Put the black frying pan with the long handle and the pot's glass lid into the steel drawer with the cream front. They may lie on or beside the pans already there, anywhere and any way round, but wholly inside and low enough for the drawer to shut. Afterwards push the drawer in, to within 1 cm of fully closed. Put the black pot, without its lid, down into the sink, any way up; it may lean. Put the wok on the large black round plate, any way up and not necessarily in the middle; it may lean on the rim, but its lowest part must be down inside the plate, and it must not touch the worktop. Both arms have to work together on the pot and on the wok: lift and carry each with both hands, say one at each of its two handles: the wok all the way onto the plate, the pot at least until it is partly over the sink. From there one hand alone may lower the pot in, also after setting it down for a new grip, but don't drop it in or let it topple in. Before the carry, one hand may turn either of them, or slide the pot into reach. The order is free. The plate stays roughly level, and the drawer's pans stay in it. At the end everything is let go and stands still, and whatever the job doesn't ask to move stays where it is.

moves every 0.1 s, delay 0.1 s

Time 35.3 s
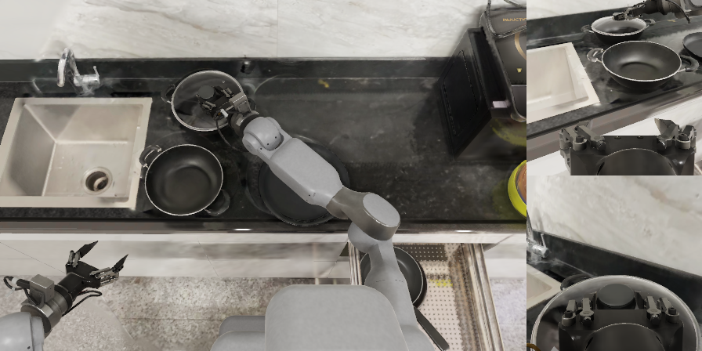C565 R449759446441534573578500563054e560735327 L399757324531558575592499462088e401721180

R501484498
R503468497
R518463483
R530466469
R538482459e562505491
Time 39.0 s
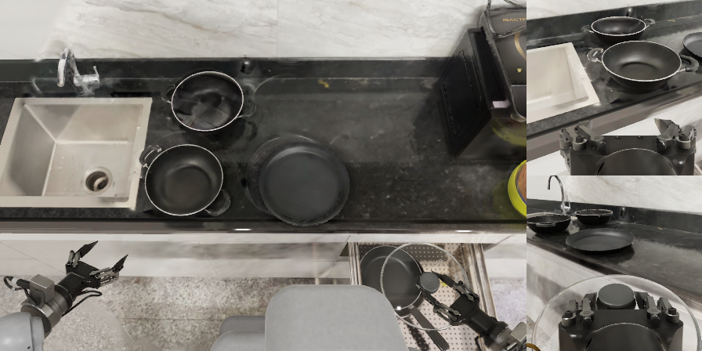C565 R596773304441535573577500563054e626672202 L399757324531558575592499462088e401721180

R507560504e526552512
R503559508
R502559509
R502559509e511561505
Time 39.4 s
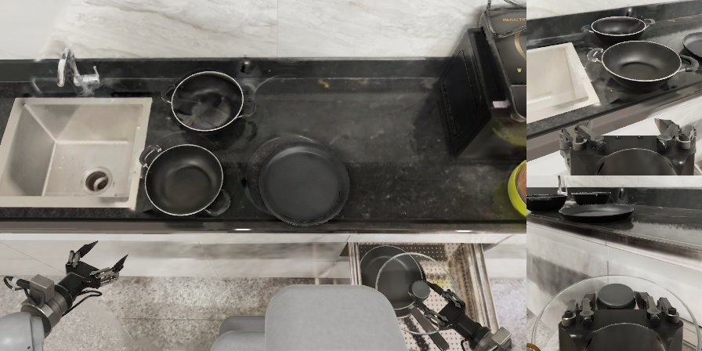C565 R597799304441535572577501563054e636693208 L399757324531558575592499462088e401721180

R503558510e505563502
R503555517
R502551522
R501539529e493554504
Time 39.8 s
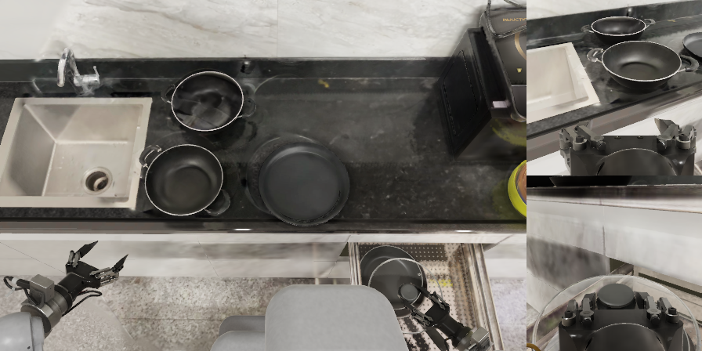C565 R597823309441535573578501563054e638717211 L399757324531558575592499462088e401721180

R502531533e484557491
R503522537
R503519536
R502510522e487530498
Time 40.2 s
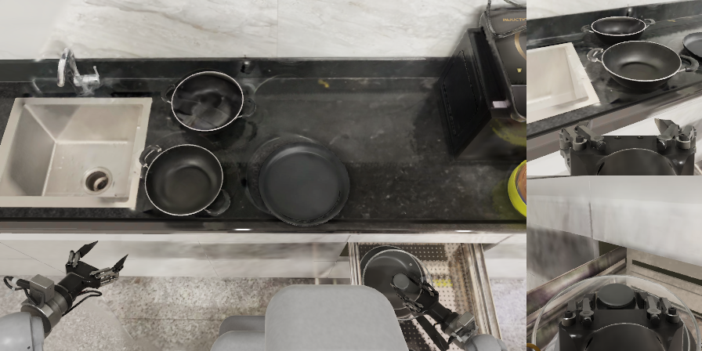C565 R597835321441535572577501563054e634735212 L399757324531558575592499462088e401721180

R502501509e491515493
R503496504
R503496504
R502497503
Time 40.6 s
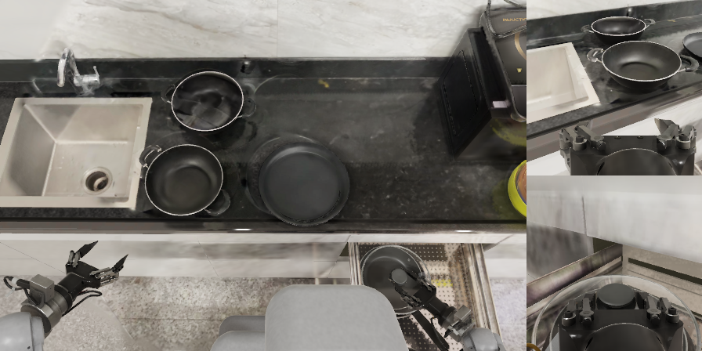C565 R598836322441535573578500563054e632740211 L399757324531558575592499462088e401721180

R501497503
R501498502
R501498502
hold
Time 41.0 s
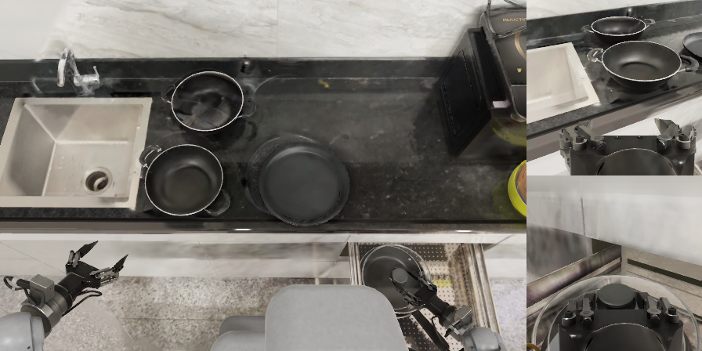C565 R598836323441535573578500563054e632741212 L399757324531558575592499462088e401721180

hold
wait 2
R496508504
R491517509
R492518506e479531492
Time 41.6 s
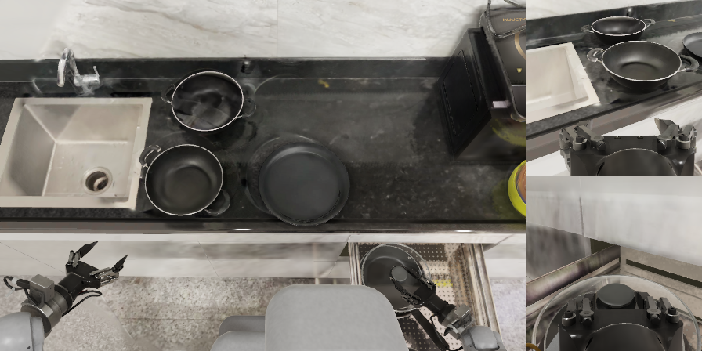C565 R597838325441534573578500563054e630744211 L399757324531558575592499462088e401721180

R497515502e477529488
R501511501
R501510501
R500507500500500499523e488513495
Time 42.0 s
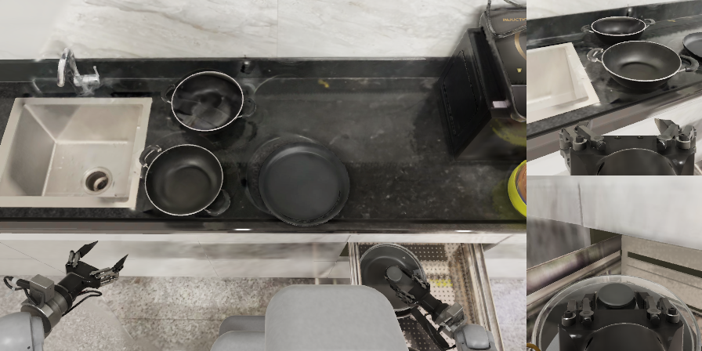C565 R596843326441534573578500563054e623753210 L399757324531558575592499462088e401721180

R499504498500500500523e490510493
R501500500500501500519
R501503498499500499506
R499504497
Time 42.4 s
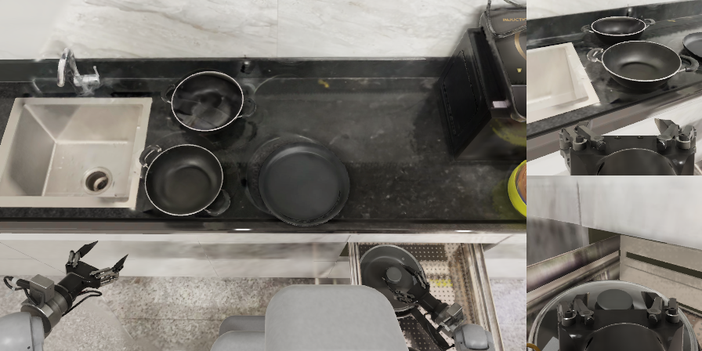C565 R596843327441533574578499563075e621755209 L399757324531558575592499462088e401721180

R499504496
R499503497
R499502498
hold
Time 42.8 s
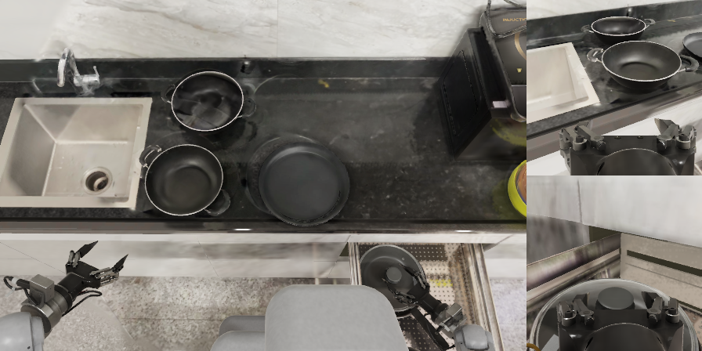C565 R596844326441534573578499563075e622754208 L399757324531558575592499462088e401721180

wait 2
R508489490
R517478480
R522472464496505498500e500464460
R521472452492511497500e491453444
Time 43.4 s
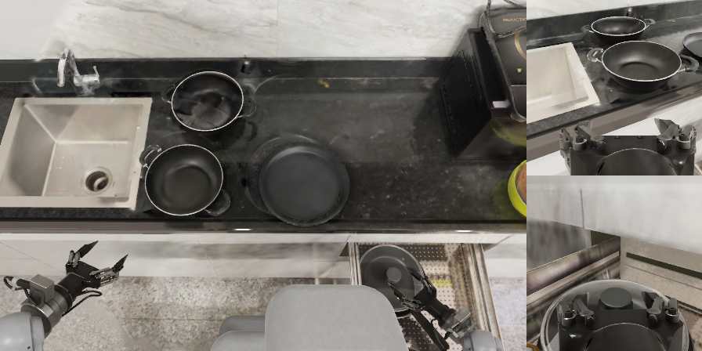C565 R602837318444537574580500560075e622744200 L399757324531558575592499462088e401721180

R517474441489516496491
R515475438487518495491
R512475436486518495489
R513474437487518495493
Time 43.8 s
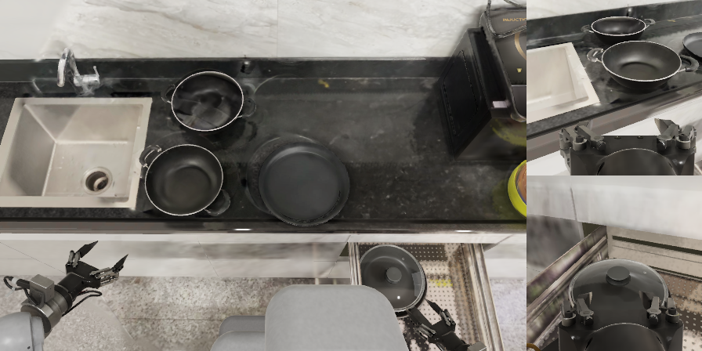C565 R609829291468555577593504536066e612720178 L399757324531558575592499462088e401721180

R514474439487518495491
R515476438486518495493
R514478439488517495491
R513480439489516495494
